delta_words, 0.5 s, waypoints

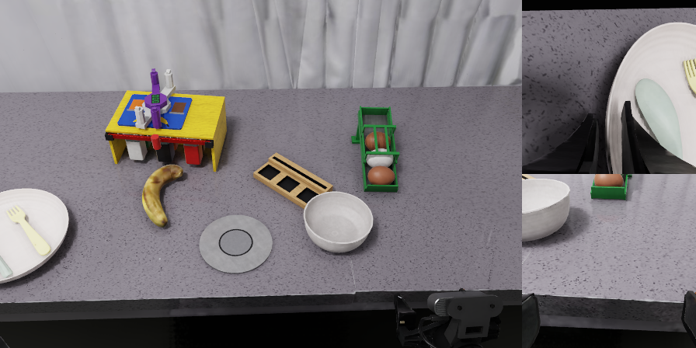R 274 686 428, -10 34 94, 100 4 9, 100. L -556 699 525, 7 72 69, 81 -45 38, 22. Camera 726, 0 69 72, 100 0 0

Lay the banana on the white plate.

R right 0 L right 47 up 68 away 6 tipnear 5 cw 7 tipleft 5 open 8
